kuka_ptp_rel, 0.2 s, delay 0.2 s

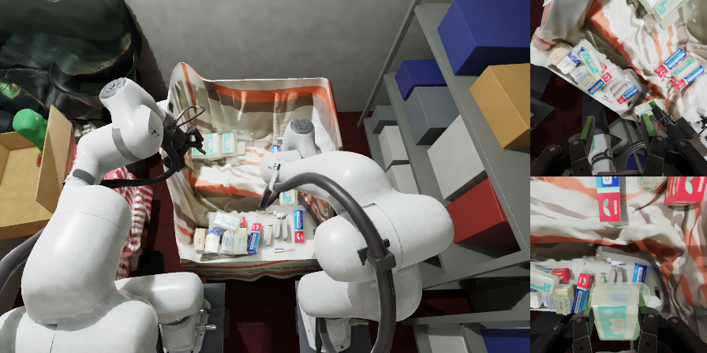R joints 4 -6 11 -149 8 144 6, 424 -133 134, 0 7 -100, 8 -99 -7, 53. L joints 5 -30 -5 -139 -22 110 -40, 399 169 347, 4 -31 -95, 76 -60 23, 63. Camera -82 -38 1125, 47 -1 -88, -3 -100 0

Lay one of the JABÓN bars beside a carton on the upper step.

R: PTP_REL {A1 3.43, A2 -0.79, A3 -0.26, A4 0.78, A5 9.19, A6 6.70, A7 4.44}
R: GRIP(12.9)
L: PTP_REL {A1 -0.82, A2 12.61, A3 -1.64, A4 9.76, A5 -4.92, A6 -5.94, A7 -18.18}
L: GRIP(62.9)
